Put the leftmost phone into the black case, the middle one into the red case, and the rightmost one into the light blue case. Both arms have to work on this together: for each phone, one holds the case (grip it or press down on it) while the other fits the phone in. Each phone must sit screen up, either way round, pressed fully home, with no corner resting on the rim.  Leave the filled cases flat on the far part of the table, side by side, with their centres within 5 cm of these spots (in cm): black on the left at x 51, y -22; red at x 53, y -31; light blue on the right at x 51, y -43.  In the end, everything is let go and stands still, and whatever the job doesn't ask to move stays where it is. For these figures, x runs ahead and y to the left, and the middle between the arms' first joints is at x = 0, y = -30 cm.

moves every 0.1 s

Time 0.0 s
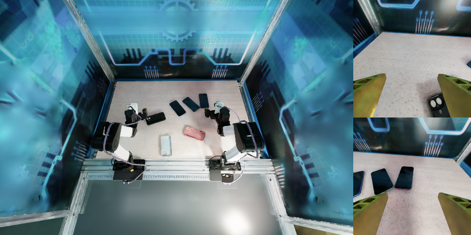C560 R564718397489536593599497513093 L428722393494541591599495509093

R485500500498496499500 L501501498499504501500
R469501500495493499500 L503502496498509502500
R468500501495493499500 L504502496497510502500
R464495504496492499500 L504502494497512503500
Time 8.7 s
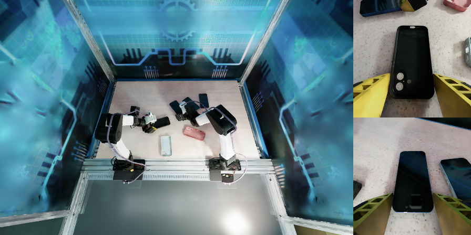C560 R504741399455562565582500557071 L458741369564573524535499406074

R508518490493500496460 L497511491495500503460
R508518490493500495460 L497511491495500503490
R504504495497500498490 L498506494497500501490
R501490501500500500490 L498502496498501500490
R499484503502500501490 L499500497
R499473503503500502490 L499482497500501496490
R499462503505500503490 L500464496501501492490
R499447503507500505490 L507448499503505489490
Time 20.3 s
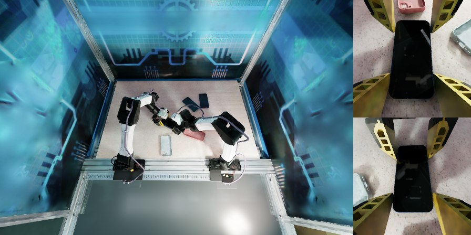C560 R494738367443576532549500587073 L477741376558576470454499411074

R493501504502499503512 L499507495
R494502503501499502508 L499507495
R499508498 L499507495
R501511496497499499500 L499507495498502502490
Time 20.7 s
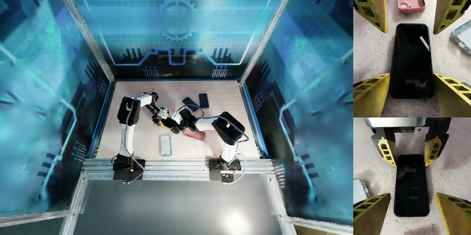C560 R492736369440572535549498587083 L477741376558576470454499411074

R502511496497499498500 L499507495
R502505496497499499500 L499507495
R503500495497499500500 L499507495
R503494495498500502500 L499507495
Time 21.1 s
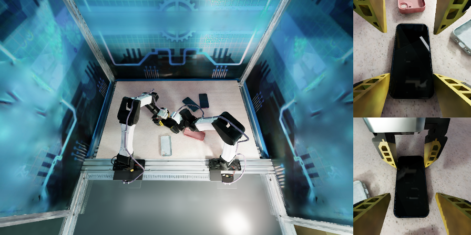C560 R492735369439571536549498587083 L477741376558576470454499411074

R503488494498500503500 L499507495
R500493496498499502495 L499507495
R497502497497499500495 L499507495
R497516497495499499490 L499507495
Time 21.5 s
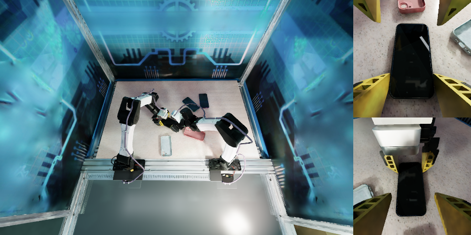C560 R491730370437567538550498586077 L477741376558576470454499411074

R496522498495499499490 L499507495
R500530495494499496490 L499507495
R505539490491499494490 L499507495
R510543486490499492490 L499507495
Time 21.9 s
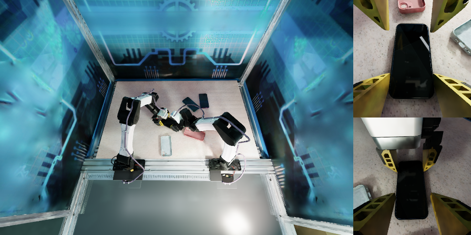C560 R491733370437568538550499586062 L477741376558576470454499411074

R512543484489499491490 L499507495
R514544483489499491490 L499507495
R514542483489499491490 L499507495
R514538484490499491490 L499507495
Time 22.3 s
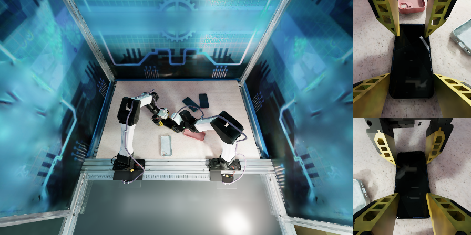C560 R492738368440572535550500586047 L477741376558576470454499411074

R513535485491499492490 L499507495
R514536484490499491491 L499507495
R515539483490499491495 L499507495
R517541482489499490500 L499507495
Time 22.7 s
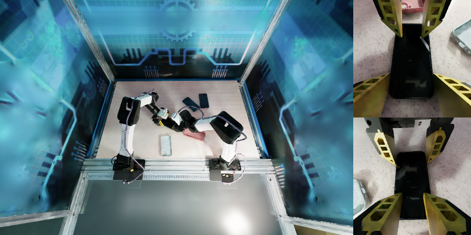C560 R492739368439571535550500586037 L477741376558576470454499411074

R518544480488500489500 L499507495
R520546479488500488500 L499507495
R520546479487500488500 L499507495
R521546478487500488500 L499507495
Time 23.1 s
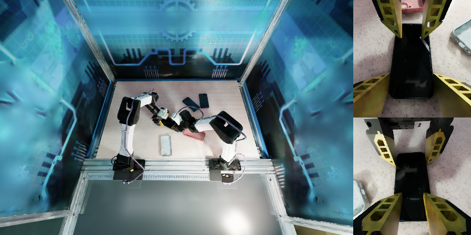C560 R491739369439570536550500586037 L477741376558576470454499411074

R521546478487499487500 L499507495
R521546478487499487500 L499507495
R521546478487499487500 L499507495
R521546478487499487500 L499507495
R521546478487499487500 L499507495
R521546478487499487500 L499507495
R519531481490499490500 L500505495498501501490
R517517484492499493500 L501504495498501500490
R515509486493499494500 L501503495497501499490
R513495489496498497500 L502501495497501498490
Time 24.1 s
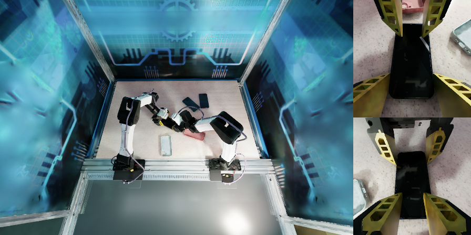C560 R492738368439571536550500586037 L477741376558576470454499411074

R508481494499498500500 L503499496497501497490
R505478496500498501500 L504498496497501496490
R516482501498500500507 L504499496497501496490
R528488506496502498507 L503499496497501496490
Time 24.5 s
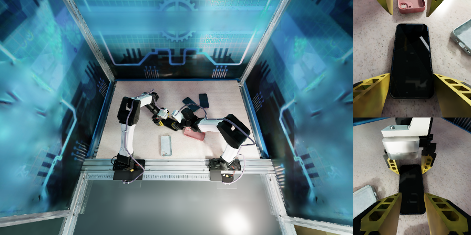C560 R492727370435565540552498586041 L477741376558576470454499411074

R537489511495503497500 L504499496497501496490
R539495516495504497511 L504489495496501495490
R536502518495503497511 L504480495495501493490
R534508521495503498506 L504470495494501492490
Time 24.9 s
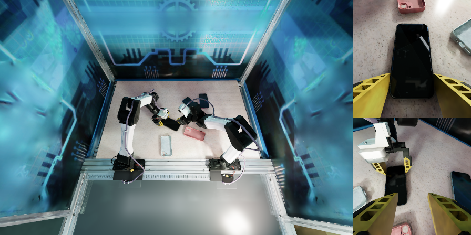C560 R502721378438563546559498581053 L477741376558576470454499411074

R524509515495501498500 L504468495494501492490
R522506518496501499511 L504455496493501489490
R522505522497501500511 L505443497492500487490
R527506528497503500506 L506433498490499485490
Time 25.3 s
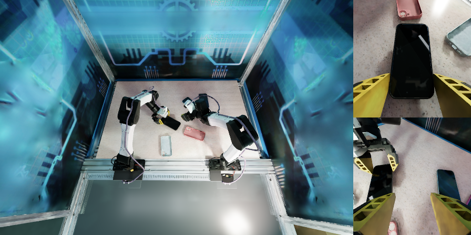C560 R512719387440561552565498576064 L477736377558575467451500413074

R523510522496502499500 L505438497490498485490
R521513521495501500512 L504448497490492486490
R521513523496501500512 L504458496490488487490
R526511529496503501506 L505460499491484488490
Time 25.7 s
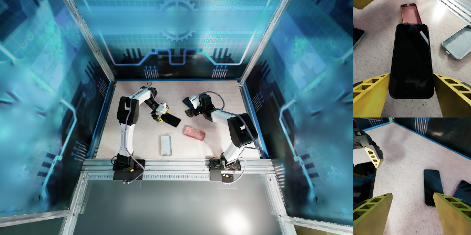C560 R519718395443559556569498572075 L477730378561572466452499412074

R522511524496502501500 L506460500493485488490
R519515525497502501510 L507457507497482488490
R518520527497502501510 L508453512500479488490
R521522531498503502506 L507453514501477488490
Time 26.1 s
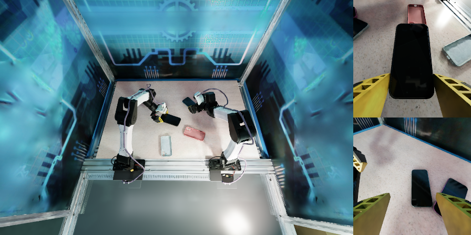C560 R528719405446558561575500566085 L477730377565570472466493406074

R515529527 L508455520502474488490
R506533520 L508457524503471488490
R498528511498497501500 L508459528503469487490
R497519506498497501500 L508459532504469487490
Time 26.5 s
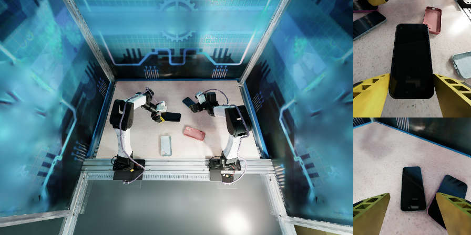C560 R531726410448559562577501564085 L477730380570571489492492401074

R496510504499497501500 L507459536506469488490
R497508504499497501500 L505460537507469489490
R498510502498497500500 L504460537508469491490
R498511502497497500500 L505459538509470491490
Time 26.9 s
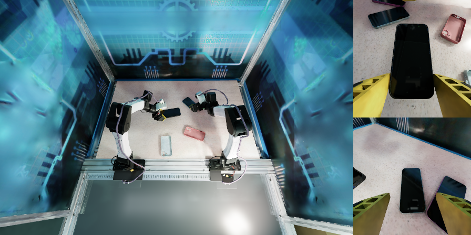C560 R531726411448557563577500564085 L477730385570571507520490402074

R498512501497497500500 L506458539511471491490
R498512501497497500500 L506458539511471492490
R498512501497497500500 L507457539512471492490
R498512501497497500500 L506455540513471492490
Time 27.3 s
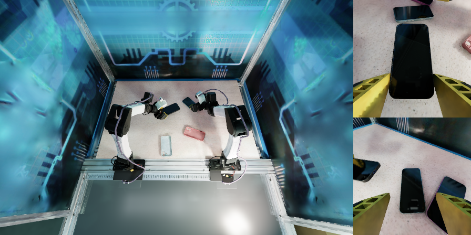C560 R531725411448557563577500564085 L477732392561574528551491414074

R499512501497497500500 L505454541514471492490
R499512500497497500500 L504452542515471493490
R499510499497498500500 L503451542515470493490
R500507499 L502450543515470493490
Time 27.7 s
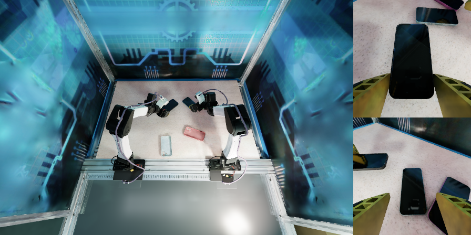C560 R530727411446557562576501565085 L477733398548576544573494432074

R501507499 L501451542515470493490
R501507499 L500452543515469493490
R501507499 L501453544516469494490
R501507499 L502453546516469494490
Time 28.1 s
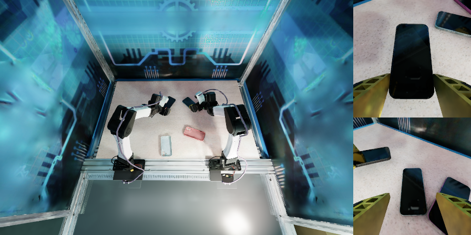C560 R530727411446557562576501565085 L476733402533577555587498451074

R501507499 L503455548516469494490
R501507499 L501460546515468494490
R501507499 L499465541514467494490
R502506499 L497469536513467495490
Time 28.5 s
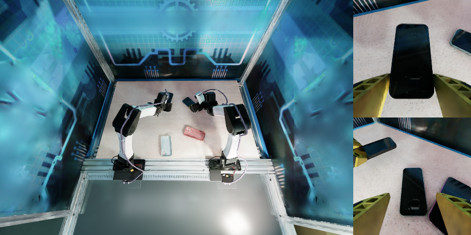C560 R530727412446558561575501566085 L477732411512574567598502480074

R502504499 L497479535509473496490
R502503498 L496487535505479496490
R501503498 L496493530503486496490
R501503498 L497496523502491496490
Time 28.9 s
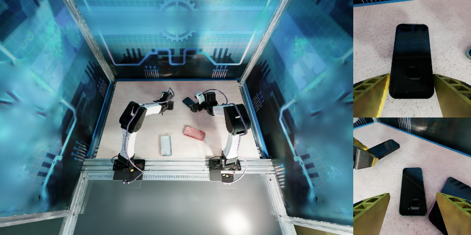C560 R530728412446558561575501566085 L477738415500576565600503496074

R501503498 L496495517501494496490
R501503498 L496492516502495497490
R501503498 L496490515502496497490
R501503498 L495494512500497498490
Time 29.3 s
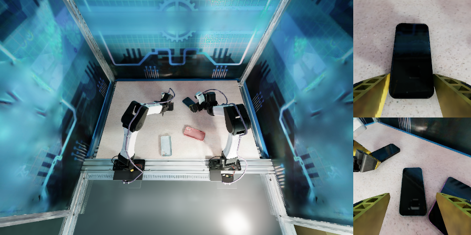C560 R530728412446558561575501566085 L477741415499578563600503498074

R501503498 L494496511500497498490
R501503498 L494499510499498499490
R501503498 L493501508498498499490
R501502498 L493504507497498499490
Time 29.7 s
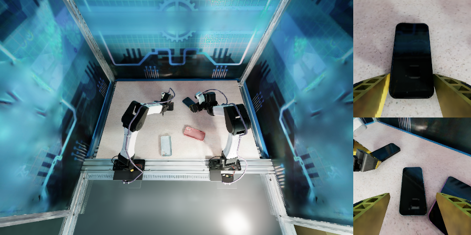C560 R530728412446558561575501566085 L477741415499578563600503499074

R500502499 L492506505496498499490
L492509504495498500490
L491510503495499500490
L491509503495499500490
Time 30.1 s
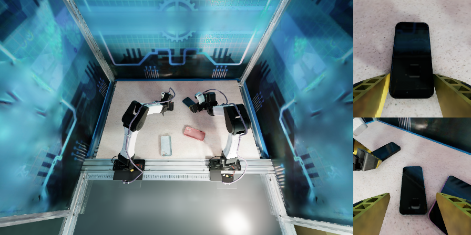C560 R530728411446559560575502566085 L477741416499578563600502499074

L491509502495499500490
L491509502495499500490
L491509502495499500490
L491509502495499501490
L491509502495499501490
L491509502495499501490
L491509502495499501490
L491508502495499501514
L491508502495499501512
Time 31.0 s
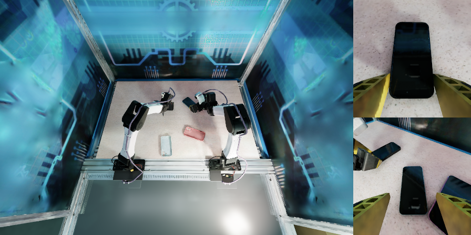C560 R530728411446559560575502566085 L477741416499578563600502500079

L490509502495499501510
L492509500495500501500
L492508500495500501500
L492509500495500501500
L493502498498500500500
L495495496501499499500
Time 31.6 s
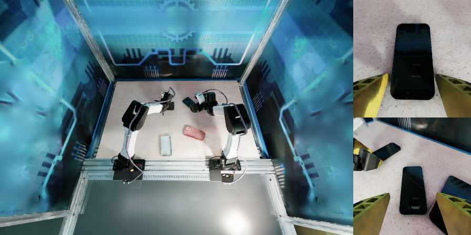C560 R530728411446559560575502566085 L477741417499578563600502500084

L496483489504499498500
L497470481507499498500
L499457474505503499500
L506444475505507498500
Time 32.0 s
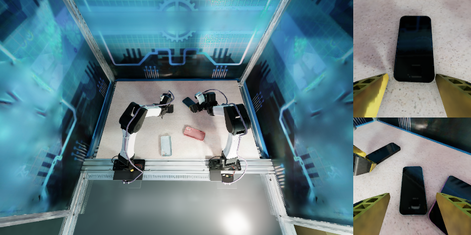C560 R530728411446559560575502566085 L476740409499577563600502500084

L511443483506514497500
L513449487507520496500
L516463485505526496500
L521471484504530495500
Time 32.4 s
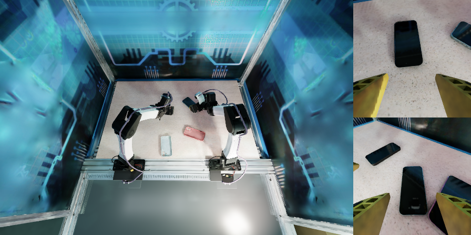C560 R530728411446559560575502566085 L478733401509578562599502483084

L527470485505532494500
L529464488507533492500
L530460489509533491500
L530460488509533490500
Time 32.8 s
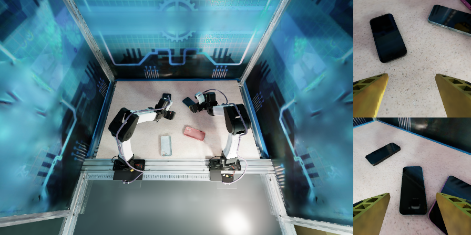C560 R530728411446559560575502566085 L484733393526579555590500456084

L529461487509533490500
L528462487509533490500
L527462486508533490500
L526462485508533490500
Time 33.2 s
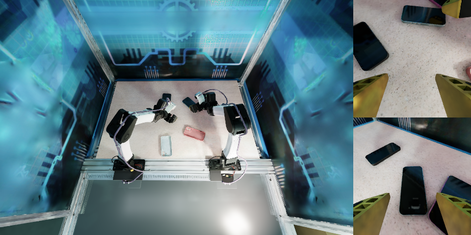C560 R530728411446559560575502566085 L490731386544578545574497433084

L525462483508533490505
L524464480507534490505
L523465478506534491500
L522465478505534491500
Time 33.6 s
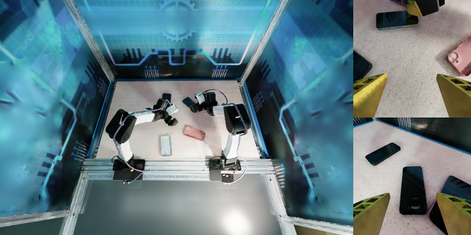C560 R530728411446559560575502566085 L495730379557576530551495414089

L523463479505534491500
L524461481506534490500
L524464480505534490500
L523469476503534491500
